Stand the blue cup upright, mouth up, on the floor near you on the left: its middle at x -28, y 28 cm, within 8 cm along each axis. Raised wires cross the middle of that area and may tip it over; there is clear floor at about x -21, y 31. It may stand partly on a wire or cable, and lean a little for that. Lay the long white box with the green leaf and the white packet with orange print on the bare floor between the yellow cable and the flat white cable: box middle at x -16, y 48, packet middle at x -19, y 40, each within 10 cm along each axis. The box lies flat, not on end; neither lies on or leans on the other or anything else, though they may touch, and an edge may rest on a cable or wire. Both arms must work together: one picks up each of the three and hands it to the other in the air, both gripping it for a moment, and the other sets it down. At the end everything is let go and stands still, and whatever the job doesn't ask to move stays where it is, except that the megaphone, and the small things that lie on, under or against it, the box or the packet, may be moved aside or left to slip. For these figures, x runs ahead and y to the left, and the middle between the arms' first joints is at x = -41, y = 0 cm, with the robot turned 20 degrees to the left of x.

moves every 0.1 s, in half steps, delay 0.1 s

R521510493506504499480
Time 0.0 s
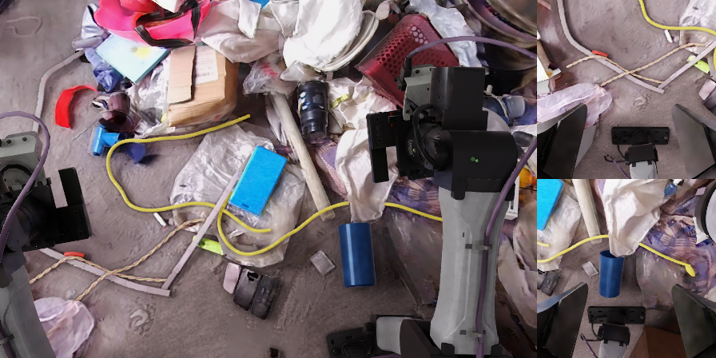C573 R549686317492589544599501516087 L415686291492589545598500518087

R544522489510508500480
R566528481518512499488
R572516482529510499500
R569512485535506500500
R541498499529500499500
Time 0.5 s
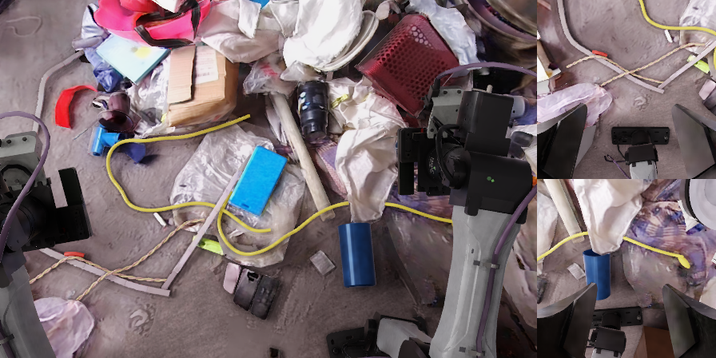C573 R561694312497588547600500505068 L415686291492589545598500518087

R540504503529498499500
R546510504529498499500
R564520492531502499500
R547504498527500498500
R544500503529496497500
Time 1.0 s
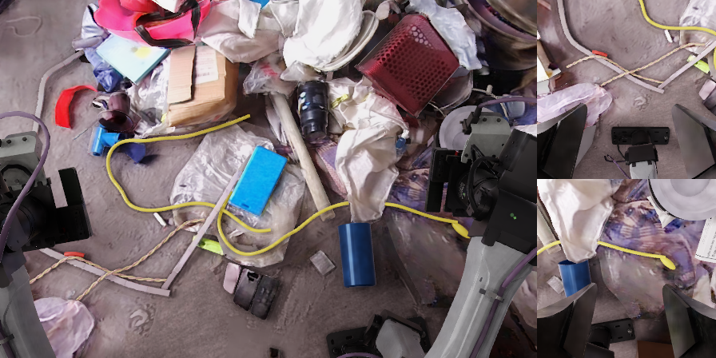C573 R574700308502583556600500495068 L415686291492589545598500518087

R548504504531496495500
R562516494533502495500
R545504499527498494500
R544500505530496493500
R552500505532496493500
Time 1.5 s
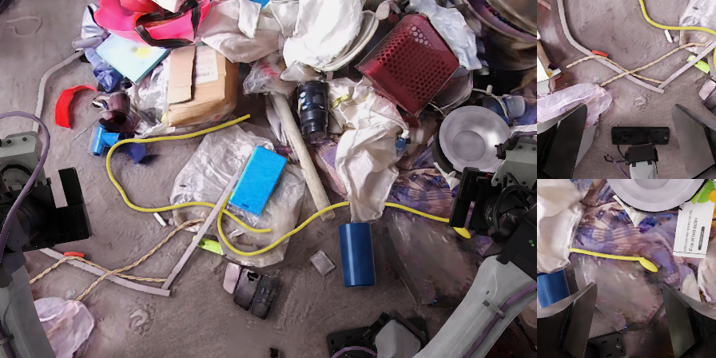C573 R585706304507577563599501487068 L415686291492589545598500518087

R564514494534502493500
R547504500528498492500
R543504509528494490500
R549506512530494489500
R560520508528498492500
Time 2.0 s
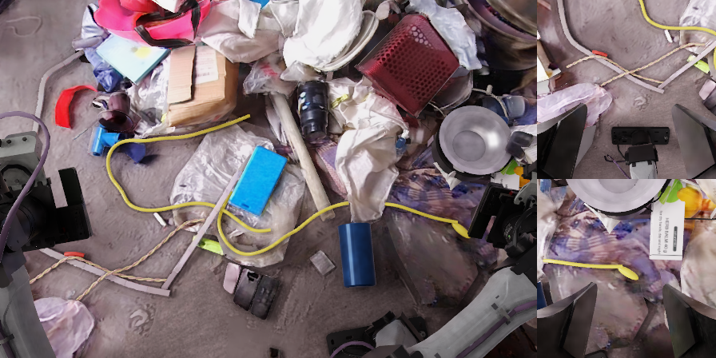C573 R596712302511570571598502482068 L415686291492589545598500518087

R555528511523498494500
R545526522519492493500
R533522524515492492500
R529516521515492492500
R519506517513492494500
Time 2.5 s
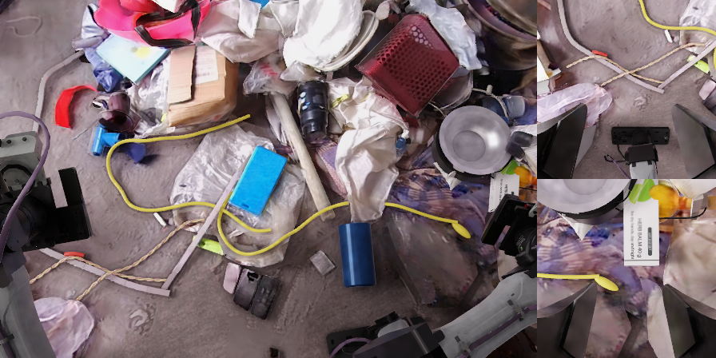C573 R607720301515563576598503478068 L415686291492589545598500518087

R516506515511494494500
R510506516509492495500
R508510513509494497500
R508510513506494499500
R506510511506494499500
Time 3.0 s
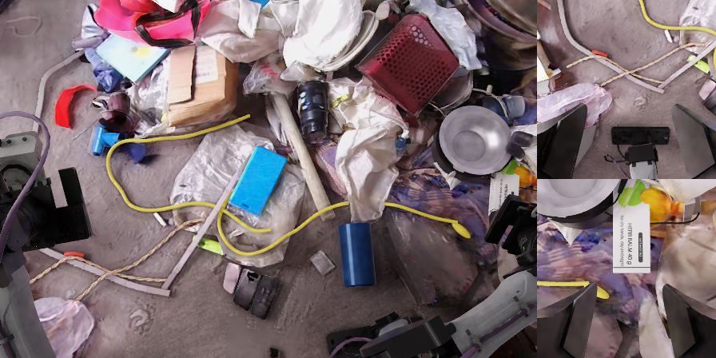C573 R610723302516561578598501479068 L415686291492589545598500518087

R506510511506494499500
R504508511506494499500
R503504509506494499500
R501500508506494499500
R497498508506494499500
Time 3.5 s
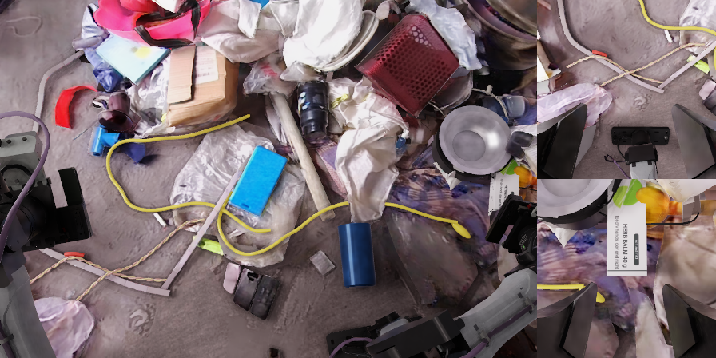C573 R611725303516561578598501479068 L415686291492589545598500518087

R497498508506494499500
R495498507506494499500
R495498505506494499500
R495498505506494501500
R495496507506494501500
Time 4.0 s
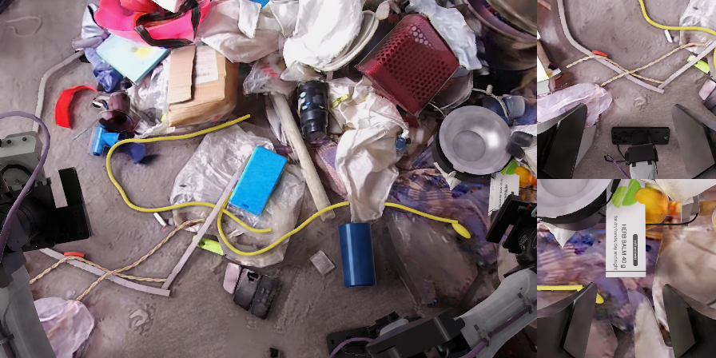C573 R612726303516561578598501479068 L415686291492589545598500518087

R495496507506494499500
R495496507506494499500
R495496507506494501500
R495496507506494501500
R495494507506494501500
R497506516506496501500
R500518526506498501500
R500534535506498501500
R500540535
R506526527
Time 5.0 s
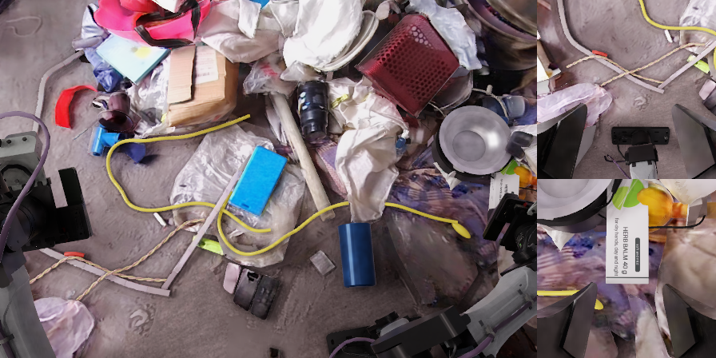C573 R611730306515560578598502480068 L415686291492589545598500518087

R510516524
R512512524505502497500
R508516524
R505518521
R505516519
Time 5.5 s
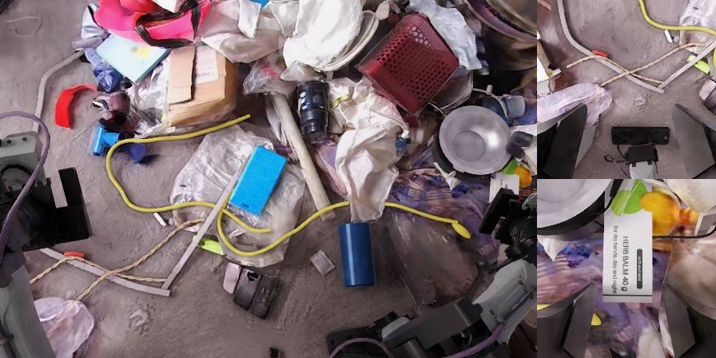C573 R612734309515559579598502480068 L415686291492589545598500518087

R505514519
R505514519
R503512517
R502508512
R501504508
